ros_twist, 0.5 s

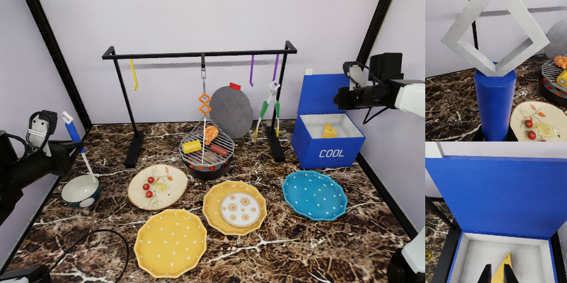R 506 -406 247, 82 11 -56, 11 -99 -3, 13. L 309 366 250, 90 -35 -24, -36 -93 0, 18. Camera -173 13 659, 76 -1 -65, -2 -100 -2

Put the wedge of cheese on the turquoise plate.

right_twist: {linear: {x: -0.045, y: -0.009, z: -0.005}, angular: {x: -0.03, y: 0.28, z: -0.05}}
right_gripper: {position: 0.018}
left_twist: {linear: {x: 0.000, y: 0.000, z: 0.000}, angular: {x: 0.00, y: 0.00, z: 0.00}}
left_gripper: {position: 0.011}
